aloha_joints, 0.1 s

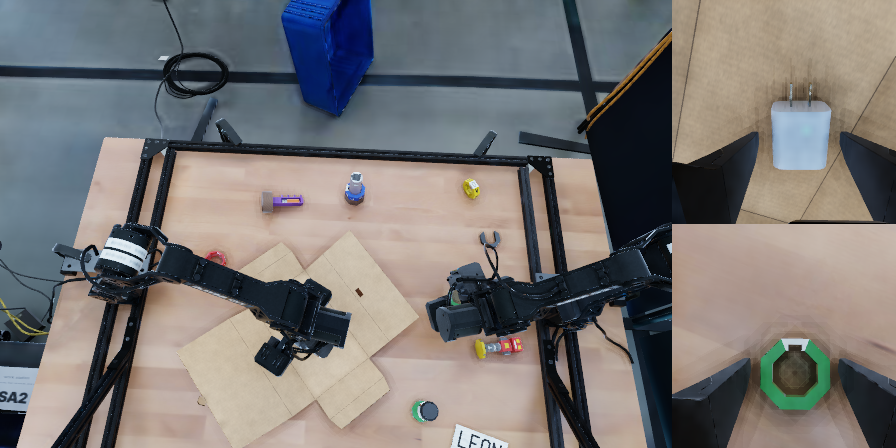R joints 16 81 31 -36 25 81, 23 -256 13, 39 15 -91, 37 -93 0, 61. L joints -11 117 84 -56 0 18, -73 88 33, -1 0 -100, -87 48 1, 57. Camera -224 7 992, 38 1 -92, 5 -100 1
[-0.185, 2.040, 1.472, -0.984, -0.001, 0.318, 0.72, 0.273, 1.407, 0.534, -0.634, 0.433, 1.419, 0.77]

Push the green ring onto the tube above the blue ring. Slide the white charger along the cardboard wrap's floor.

[-0.184, 2.046, 1.453, -0.954, 0.000, 0.319, 0.73, 0.273, 1.408, 0.534, -0.632, 0.433, 1.419, 0.77]
